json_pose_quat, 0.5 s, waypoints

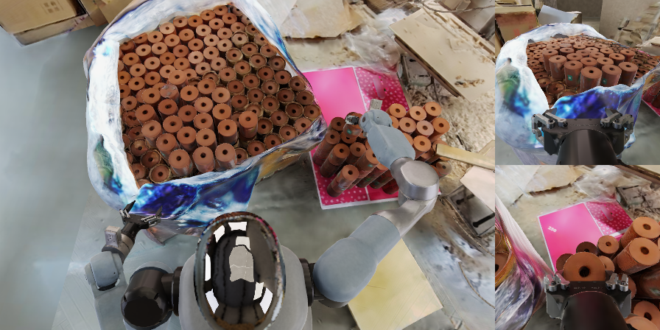R 657 -559 434, 47 -15 -87, -31 -95 -1, 79. L 301 335 570, 79 -22 -58, -25 -97 2, 104. Camera 13 -11 1653, 36 -2 -93, -6 -100 0
{"right": {"position": [0.657, -0.559, 0.434], "rotation": [0.038, 0.954, -0.155, 0.253], "gripper": 0.079}, "left": {"position": [0.301, 0.335, 0.570], "rotation": [0.069, 0.881, -0.107, 0.455], "gripper": 0.104}}

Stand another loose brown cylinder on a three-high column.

{"right": {"position": [0.659, -0.565, 0.404], "rotation": [0.040, 0.953, -0.157, 0.254], "gripper": 0.038}}
